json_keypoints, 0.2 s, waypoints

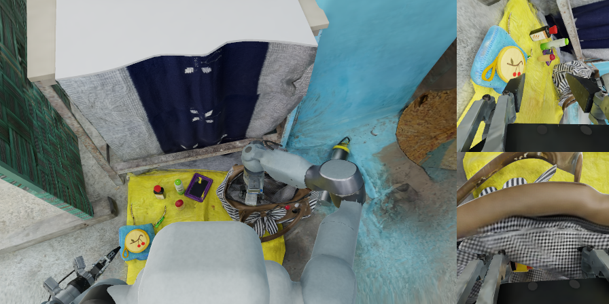R 399 -131 105, -27 1 -96, 9 100 -2, 53. L 204 372 177, 73 -49 -47, 24 -47 85, 56. Camera -2 -21 1483, 42 -1 -91, -1 -100 1
{"right": {"points": [431.3, -131.9, 220.3, 395.3, -167.1, 105.4, 401.9, -94.6, 104.2]}, "left": {"points": [116.1, 430.6, 233.1, 213.0, 354.1, 208.8, 195.2, 389.5, 144.3]}}

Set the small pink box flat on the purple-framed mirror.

{"right": {"points": [445.0, -130.9, 247.0, 409.2, -157.1, 131.6, 414.7, -97.3, 131.9]}, "left": {"points": [116.1, 430.4, 233.2, 212.9, 353.5, 209.1, 195.1, 389.4, 144.0]}}
